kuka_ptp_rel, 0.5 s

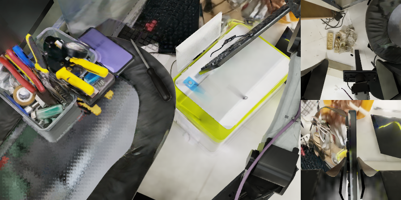R joints -63 165 123 -4 1 36, 314 -875 272, 31 -62 -72, -92 1 -40, 17. L joints 12 86 110 -87 5 11, 276 361 702, 46 1 -89, 1 -100 0, 87. Camera 36 -37 1215, 31 -26 -92, -64 -77 0

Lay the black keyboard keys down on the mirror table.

R: PTP_REL {A1 -0.02, A2 0.03, A3 0.23, A4 -0.11, A5 -0.08, A6 -0.23}
R: GRIP(0.0)
